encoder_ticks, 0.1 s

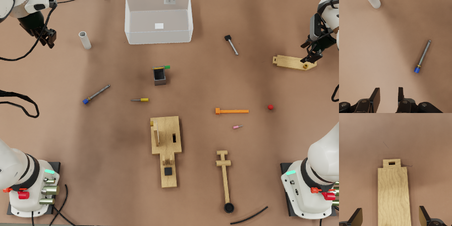R joints 11 26 -26 -120 48 133 -127, 558 -616 84, 9 37 -92, 98 -21 1, 82. L joints -41 -25 25 -136 12 114 5, 426 446 332, 0 -1 -100, -42 -91 0, 30. Camera -239 -15 1154, 42 1 -91, 0 -100 -1
2168,2338,1748,680,2594,3560,599,82,1586,1760,2338,504,2189,3347,2109,30

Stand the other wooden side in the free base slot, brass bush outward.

2144,2362,1763,703,2619,3531,565,82,1586,1760,2338,504,2189,3347,2109,30
